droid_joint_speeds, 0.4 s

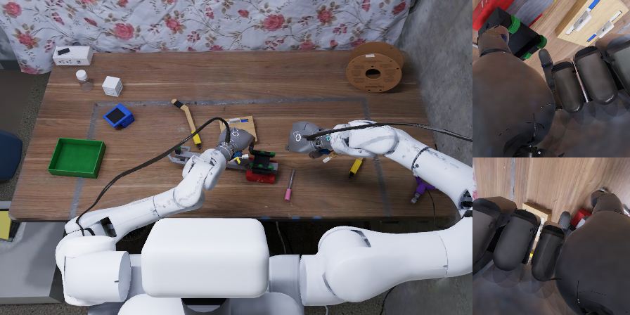R joints 81 -84 -156 -123 -57 28 8, 472 -243 183, 41 -30 -86, -54 -84 3, 34, tips -55 -141 235, -52 -183 235, -23 -145 131, -4 -146 130, 13 -153 123. L joints 28 32 67 -124 66 44 -43, 477 -70 124, 4 -11 -99, 100 -7 5, 47, tips -64 145 219, -64 201 218, -29 158 121, -10 158 117, 5 162 110. Camera -166 -42 1252, 50 1 -87, 1 -100 0

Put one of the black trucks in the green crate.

[0.11, 0.19, 0.06, 0.32, 0.18, 0.17, -0.23, 0.47, -0.008, 0.016, 0.003, -0.008, -0.019, 0.004, 0.000, 0.000, 0.000, 0.000, 0.000, 0.000, 0.000, 0.000, 0.000, -0.17, -0.32, 0.34, 0.17, 0.53, 0.22, -0.43, 0.47, 0.000, 0.000, 0.000, 0.000, 0.000, 0.000, 0.000, 0.000, 0.000, 0.000, 0.000, 0.000, 0.000, 0.000, 0.000]
